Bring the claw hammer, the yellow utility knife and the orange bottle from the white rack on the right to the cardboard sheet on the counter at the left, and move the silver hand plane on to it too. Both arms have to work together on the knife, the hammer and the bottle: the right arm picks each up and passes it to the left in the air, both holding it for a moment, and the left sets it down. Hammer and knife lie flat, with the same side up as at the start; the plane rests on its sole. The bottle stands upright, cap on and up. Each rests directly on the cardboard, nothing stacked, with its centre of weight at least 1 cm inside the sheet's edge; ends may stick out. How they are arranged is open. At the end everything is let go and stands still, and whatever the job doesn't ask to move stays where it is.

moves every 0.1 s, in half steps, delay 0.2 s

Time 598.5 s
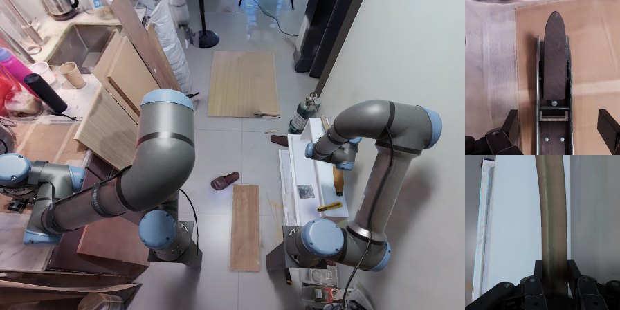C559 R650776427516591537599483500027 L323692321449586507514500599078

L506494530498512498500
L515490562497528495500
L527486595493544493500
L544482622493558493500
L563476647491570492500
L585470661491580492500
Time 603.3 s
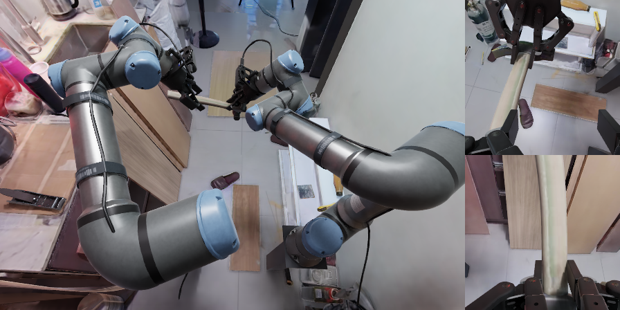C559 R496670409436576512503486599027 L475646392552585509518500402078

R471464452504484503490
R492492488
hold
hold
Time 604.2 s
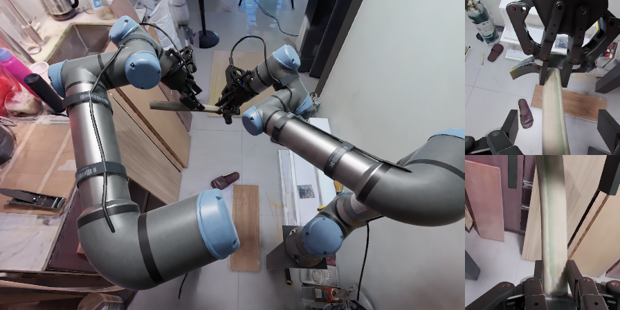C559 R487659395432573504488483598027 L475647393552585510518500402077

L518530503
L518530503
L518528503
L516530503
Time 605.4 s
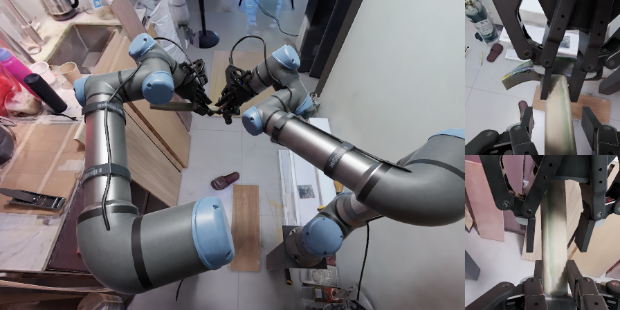C559 R487659395432573504488483598027 L482658394552585510518500402050

L500502500500500500460
L500500498498500500467
L500500500500500500470
L500500500500500500470
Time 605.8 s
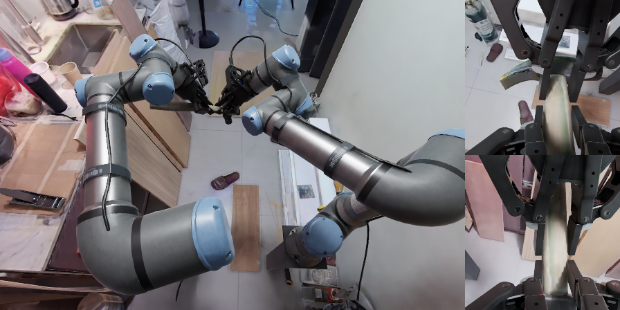C559 R487659395432573504488483598027 L482659394552585510518500402030

L500500500500500500470
hold
hold
hold
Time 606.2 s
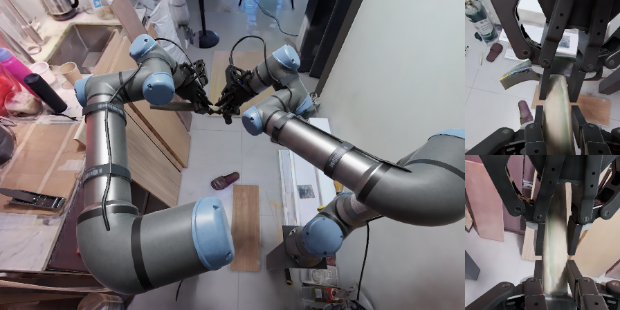C559 R487659395432573504488483598027 L482659394552585510518500402030

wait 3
R500500500498500500523
R500500500498500500523
R500500500500500500523
R502502502500502500516
hold
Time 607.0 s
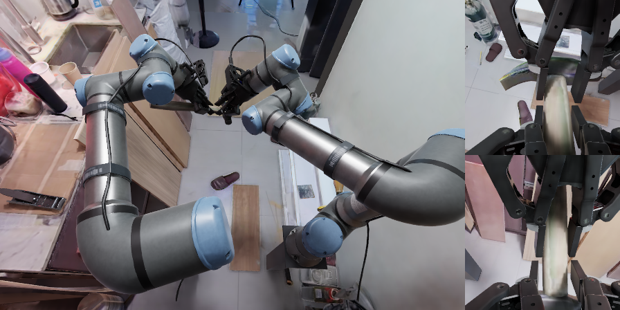C559 R487659395432573503487484598045 L482659394552585509518500402030

hold
hold
hold
hold
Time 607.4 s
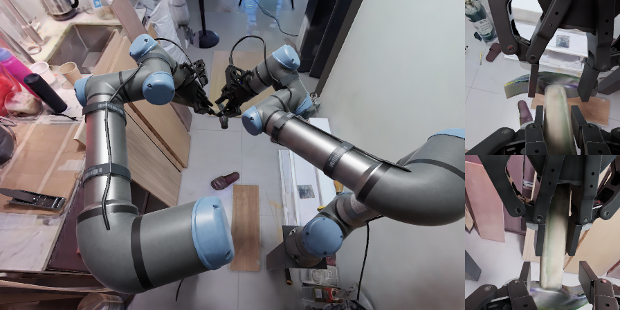C559 R487659395432573504488484598050 L482659394552585509518500402029

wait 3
R508490500500500500533
R516482499500500500533
R523476498500500500532
R523476498500500500520
R516482499500500500508
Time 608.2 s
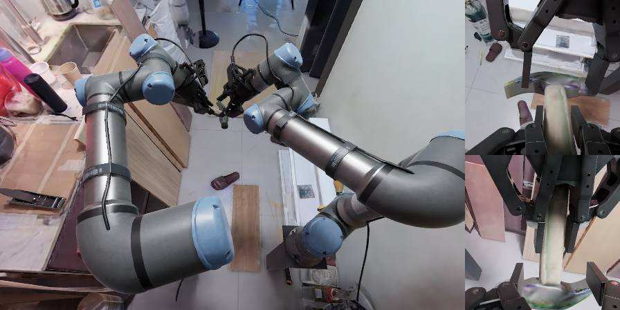C559 R490657395432573504488484598075 L482659394552585509518500402029

R515480499 L498494500
R515478499 L494486499
R518472499 L490480500
R518474499 L490480500
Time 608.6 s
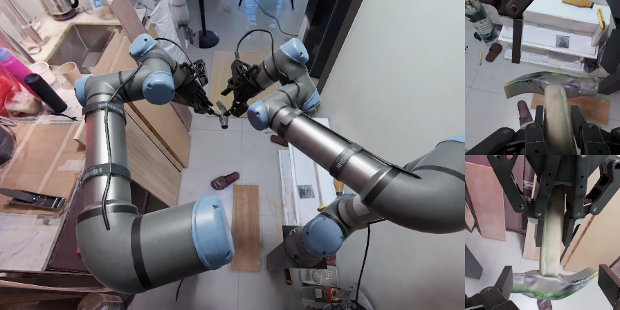C559 R493653395432573504488484598083 L482658394552585509518500402029

R515478499 L492484500
R515478499 L492486500
R516476499 L492484500
R518472499 L490482500
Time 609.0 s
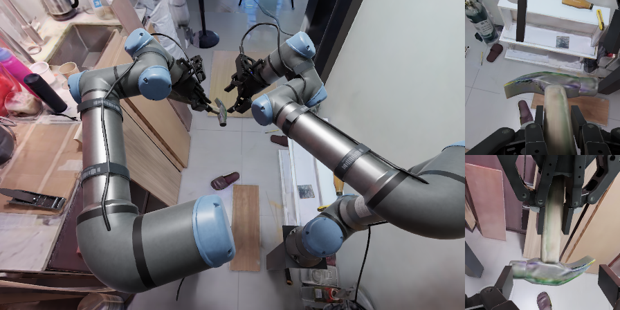C559 R496649395432573504488484598083 L480654394552585510518500402029

R518472499 L490482500
R515478499 L490486500
R508488500 L494494499
R502496498
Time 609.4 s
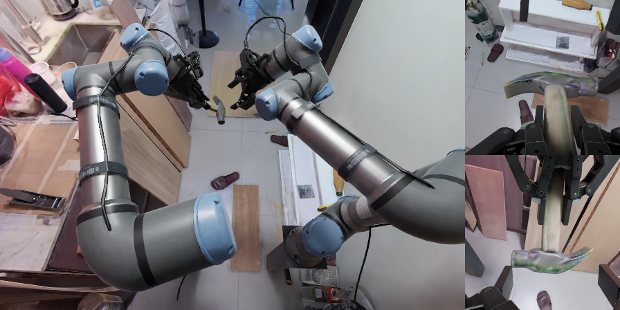C559 R499644395432573504488484598083 L479651394552585510518500402029

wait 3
L493504505500498500490
L475508522500490500490
L447514543502478502490
L415520563501464504490
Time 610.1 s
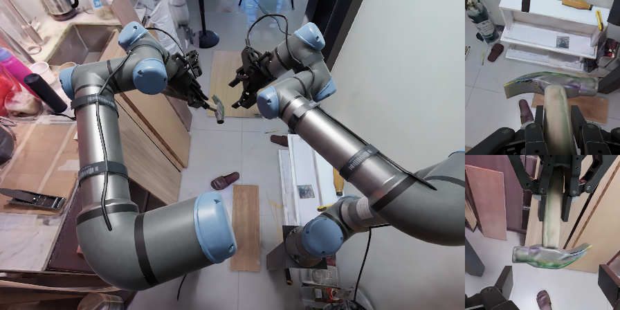C559 R499643395432573504488484598083 L477651395552585511520500402029

L384526575501454506490
L353532586501444506490
L324536586503434505490
L295536581505426505490
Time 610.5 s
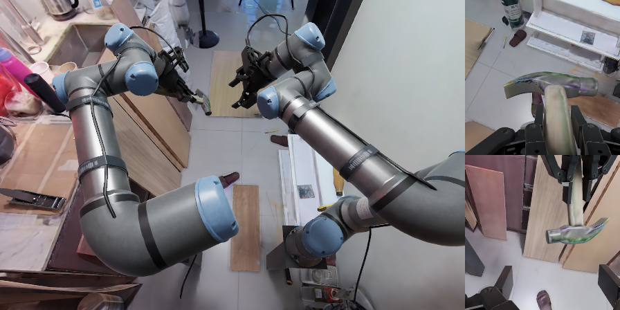C559 R499643395432573504488484598083 L458655408544587524545502411029

L271536566506420503490
L252536548507416503490
L236536526510412502490
L227532500512410502490
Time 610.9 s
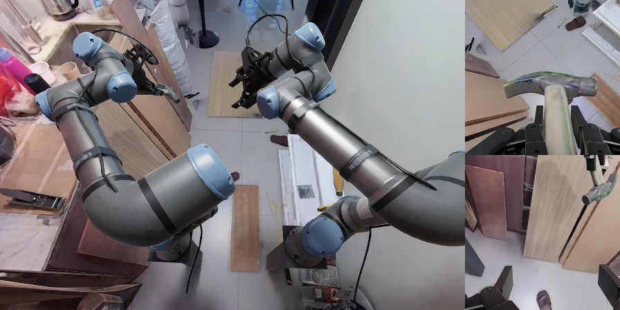C559 R499643395432573504488484598083 L417662421524586545582507443029

L224528471514408501490
L230526444516408501490
L241522419518410501490
L257518398520414502490
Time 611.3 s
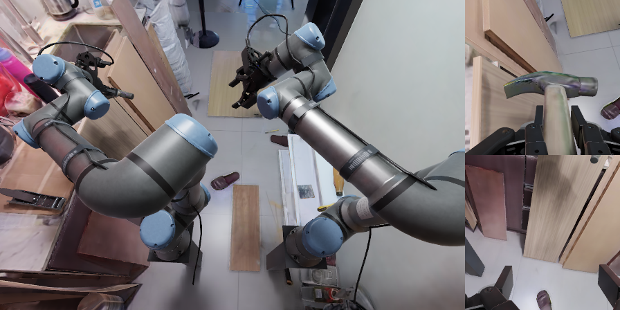C559 R499643395432573504488484598083 L367667418492581557599510499029

L279514380522418502490
L305512371524424503490
L330508367524432503490
L358504371522440504490
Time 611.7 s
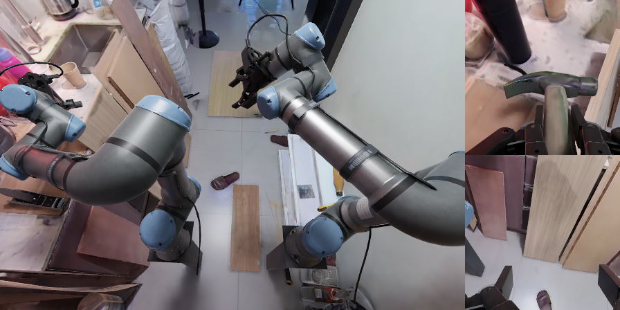C559 R499643395432573504488484598083 L325670397460573555586508551029

L384502382518450503490
L413502400515458505490
L439502425511470504490
L464502452507482503490
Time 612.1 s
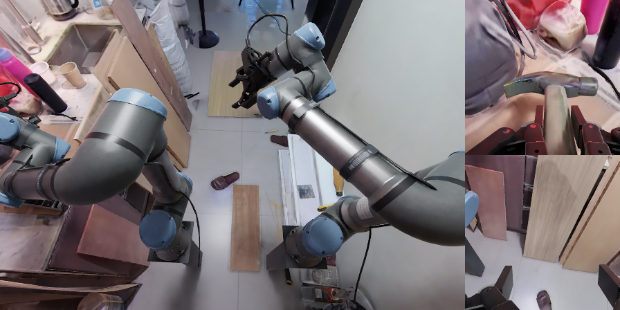C559 R499643395432573504488484598083 L302670375441566547564502577029

L483500480504492501490
L497500495
hold
hold
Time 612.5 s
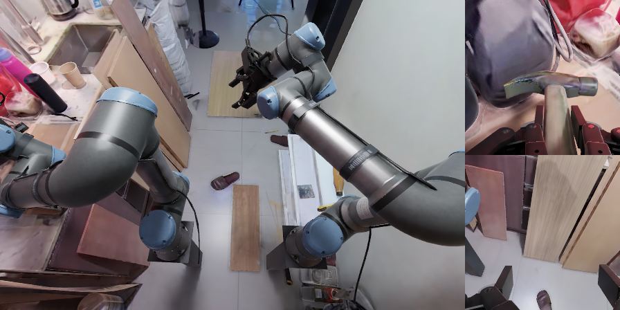C559 R499643395432573504488484598083 L298670369436563544557500582029

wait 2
R506512511498504498500
R525544537493516493500
R556592578485534483500
R594642612477552473500
R633684632470568466500
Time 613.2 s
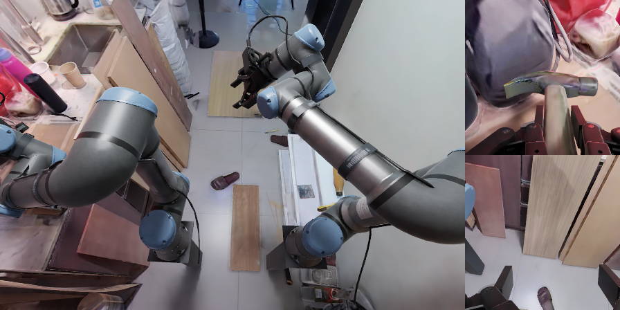C559 R503650400436576507496488599083 L298670369436563544557500582029

R678718634465580461500
R626648583477554473500
R653660570475560471500
R698690561472574464500
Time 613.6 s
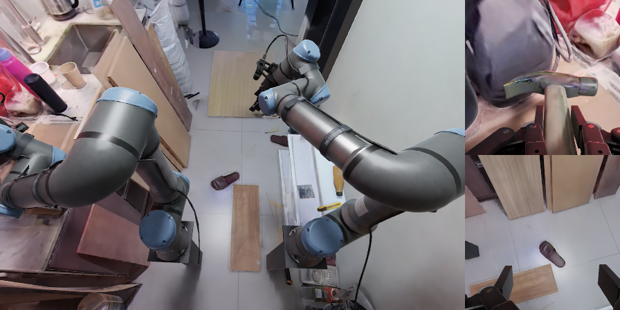C559 R530684423459590514538503592083 L298670369436563544557500582029

R675668552475566469500
R689666524477566469500
R724684500475576463500
R698662496478566467500
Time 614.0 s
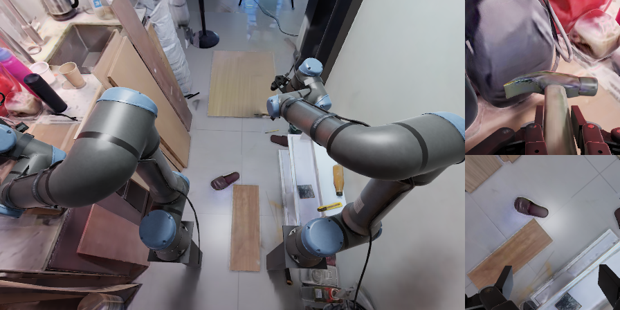C559 R558711431481597512570505572083 L298670369436563544557500582029

R692646468480562466500
R711654439481568462500
R686634444482560468500
R664616430484552468500
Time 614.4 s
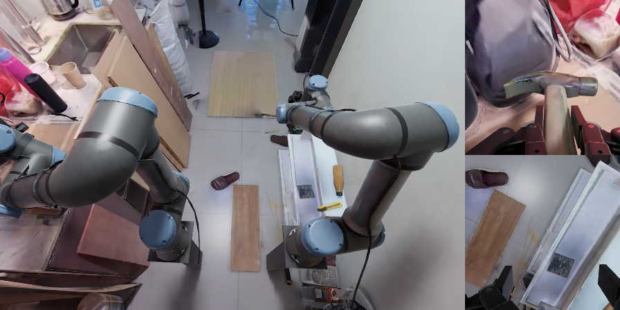C559 R601743426509600499595492531083 L298670369436563544557500582029

R664612409484552466500
R705638375482566458500
R661606384486552465500
R616576406489538473500
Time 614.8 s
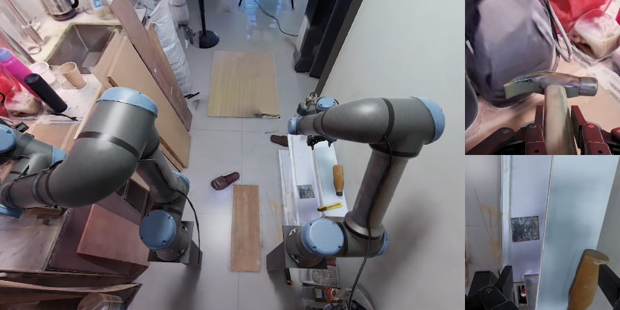C559 R633765409528595483596472498083 L298670369436563544557500582029

R569544438493522482500
R530520471497510493500
R507508493
R500504500
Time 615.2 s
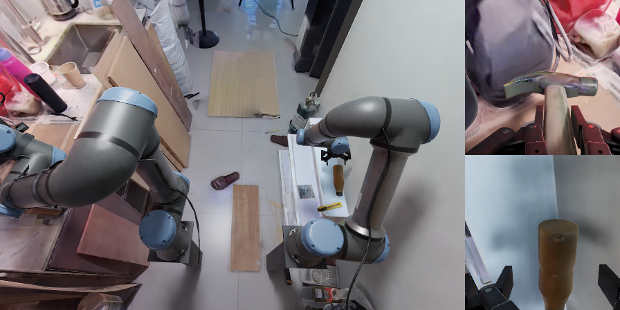C559 R648775397535589473590459483083 L298670369436563544557500582029

hold
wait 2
R502504498500500500486 L500512500
R505508497500500500486 L500524500
R507510495500500502487 L500534500
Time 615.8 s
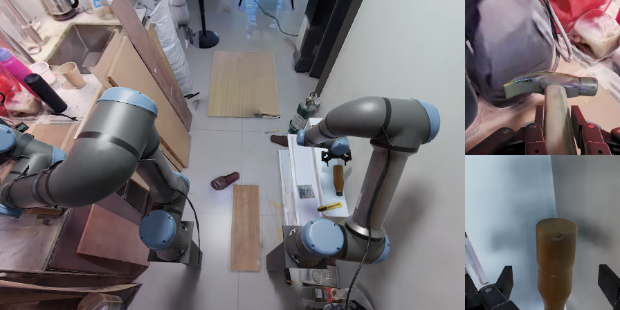C559 R648775397535589472590460483082 L298670369436563544557500582029

R507510493 L498536500
R505510495 L498536500
R505510497 L500536500
R507510495502500502500 L500534500
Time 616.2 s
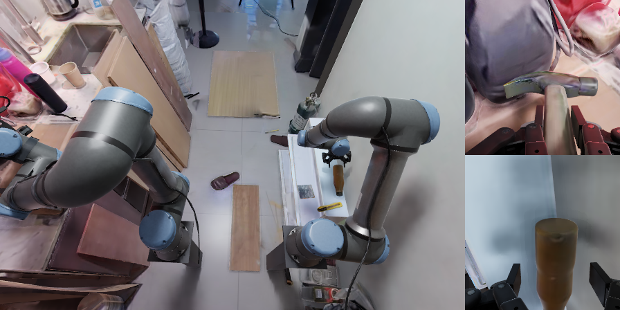C559 R649777396534590472590460483069 L298676369436563544557500582029

R507510495 L500536500
R505506495 L498524500
R503506496 L500524500
R505508495500500502500 L500526500
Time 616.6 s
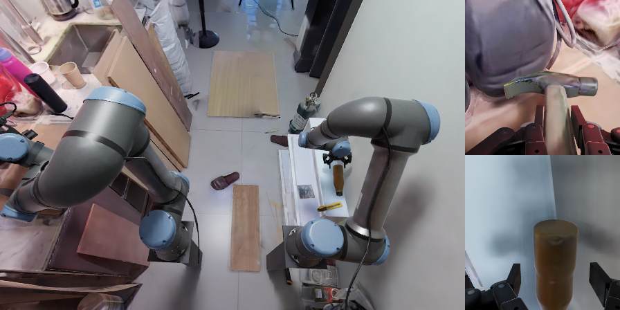C559 R650779395533590473591461483069 L298682369436563544557500582029

R507510495 L500536500
R507510495 L500536500
R507508497500500502500 L500536500
R507510495 L500536500
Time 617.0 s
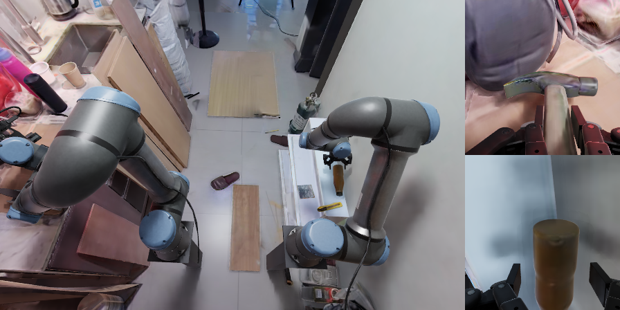C559 R651780395533591473591462483069 L298687369436563544557500582029

R507510495501500504500 L500536500
R505510495 L500536500
R505506497 L500524500
R503510496 L500516500
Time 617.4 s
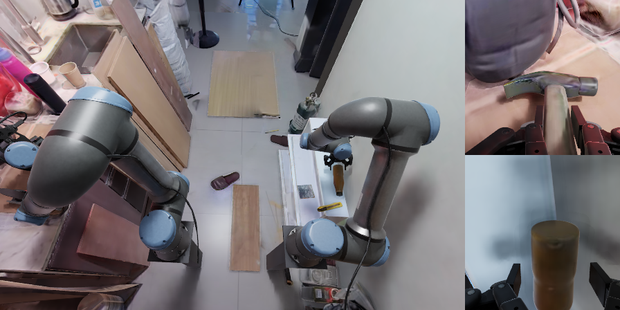C559 R652782394531591473592464483069 L298693369436563544557500582029

R505512495 L500512500
R505516495 L500518500
R507514493 L500518500
R505516495 L500518500
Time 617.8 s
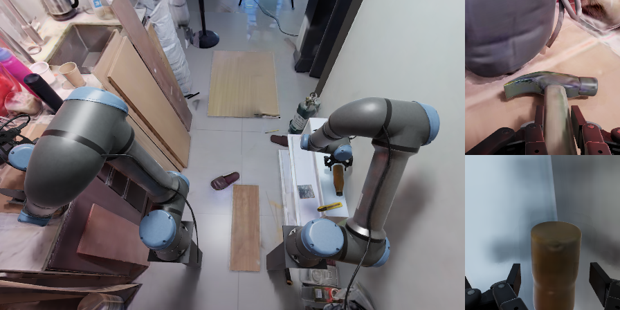C559 R653784393531591473592464483069 L298695369436563544557500582029

R507514495 L500516500
R505516495 L500520500
R507514495 L500520500
R505514495 L500520500
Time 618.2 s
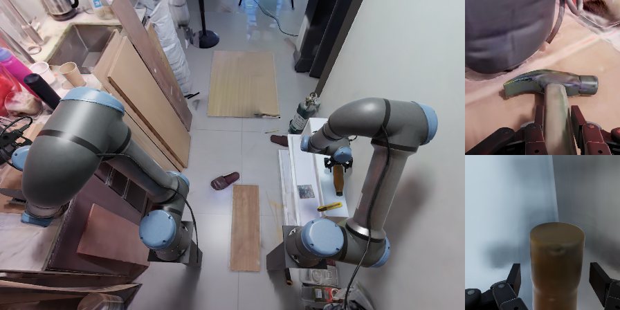C559 R654786392531591473592464483069 L298698369436563544557500582029

R507514495 L500520500
R505514495 L502518500
R505516495 L502518500
R505510497 L502516500
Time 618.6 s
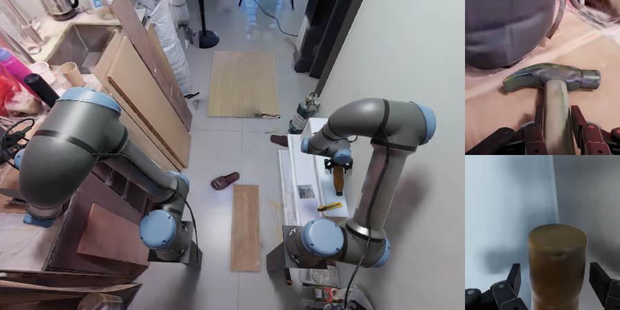C559 R655789392531591473592464483069 L298700369436563544557500582029

R505508497 L500514500
R502502500500500500460 L500510498
R500500500500500500460 L500508498
R500498500500500500460 L502506498498500498521
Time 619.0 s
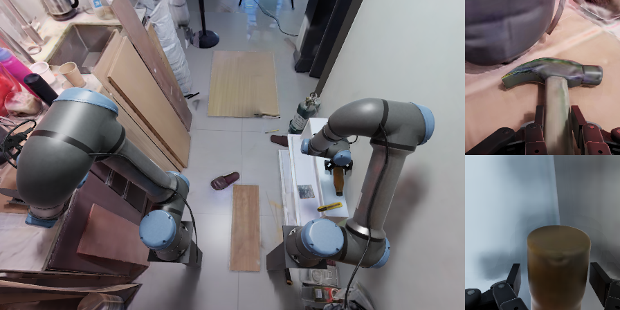C559 R655790391531591473592464483068 L298702369436563544557500582029

R500498500500500500460 L500506500498500498521
R500498500500500500460 L500506500500500498521
R500498500500500500460 L500502500500502500515
hold
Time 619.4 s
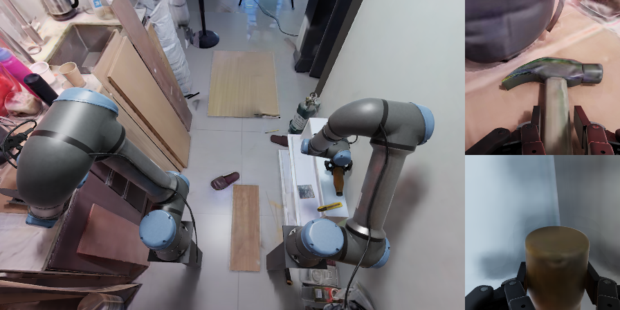C559 R655790391531591473592464483055 L298702369436563544557500582048

hold
hold
hold
hold
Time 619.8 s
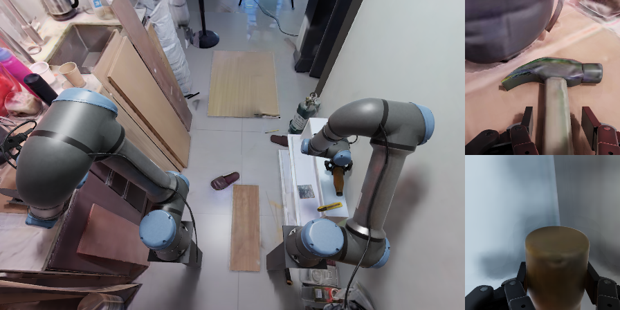C559 R655790391531591473592464483055 L298703369437563544558500582050

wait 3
R500492500 L505494497500500500534
R498484500 L510488492500500500534
R496474499 L510480492500500500533
R496470499 L507478495500500500520
R494468501 L505476497500500500506
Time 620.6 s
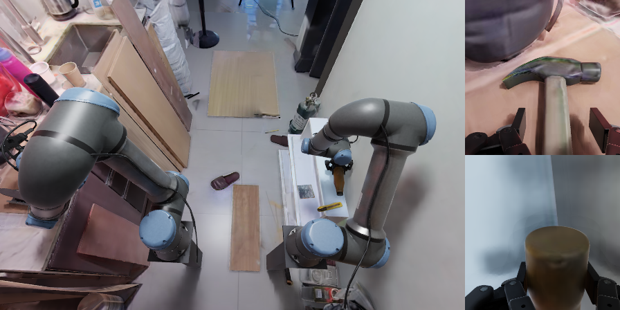C559 R655788391531591473592464483055 L299701368437564544558500582077

R496468501 L505476497
R496476501 L503480496
R496476501 L502480498
R494474501 L500480498
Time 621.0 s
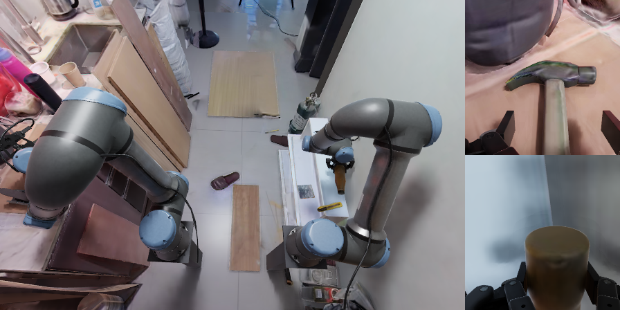C559 R655782391531591473592464483055 L301697368437564544558500582084

R494468501 L500474498
R496468501 L501474496
R496478501 L503480496
R498488502 L500488498
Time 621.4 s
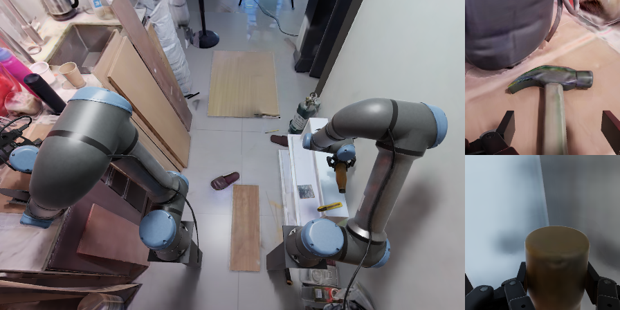C559 R654777391531591473592464483055 L301693367437564544558500582084

L498496500
hold
hold
hold
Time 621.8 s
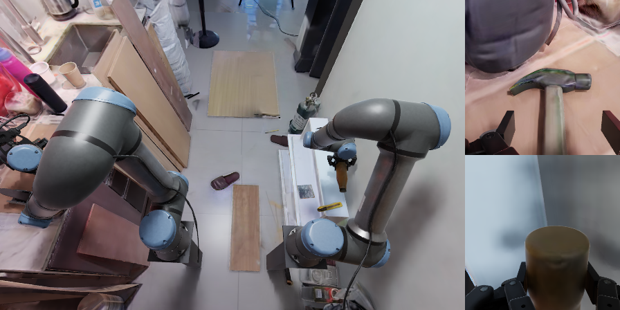C559 R653775391531591473592464483055 L301692367437563544558500582084

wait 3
L503500505
L509496516503498496500
L518492532508498489500
L529486548511498484500
L542482565514498478500
L558478580515496474500
L570472589516494469500
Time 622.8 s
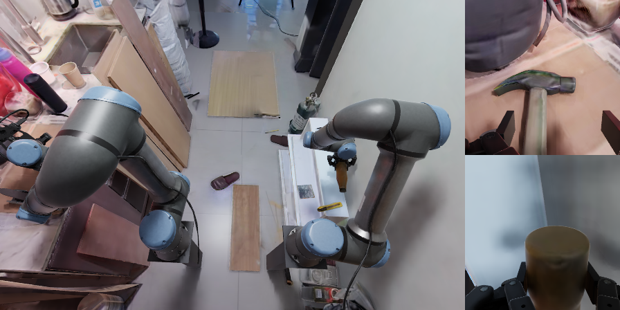C559 R653775391531591473592464483055 L306690375442566548556490582084

L585466596517492465500
L601462601516490460500
L619458602515490456500
L635452601513490454500
